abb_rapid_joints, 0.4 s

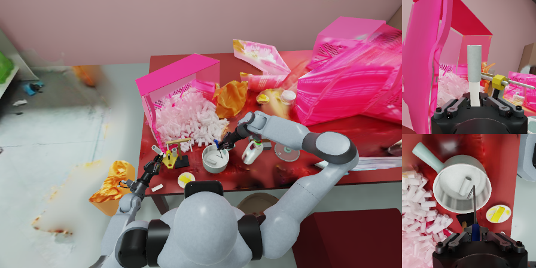R joints 67 47 -115 97 -103 14 41, 484 -115 229, 5 54 -84, -99 13 3, 15. L joints 85 -54 -30 -107 -47 -9 21, 485 198 189, 86 -51 8, -51 -82 26, 16. Camera -115 19 1256, 56 -4 -83, -6 -100 0
T_ROB_R: MoveAbsJ [67.3,47.3,-115.3,97.3,-102.6,14.3,40.6], vmax, fine, tool0;
T_ROB_R: g_MoveTo 14.8;
T_ROB_L: MoveAbsJ [84.6,-54.4,-29.8,-107.5,-47.4,-8.5,21.0], vmax, fine, tool0;
T_ROB_L: g_MoveTo 15.9;

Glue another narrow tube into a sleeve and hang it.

T_ROB_R: g_MoveTo 0.0;
T_ROB_L: MoveAbsJ [84.4,-55.0,-29.1,-105.9,-46.9,-9.7,21.8], vmax, fine, tool0;
T_ROB_L: g_MoveTo 0.0;
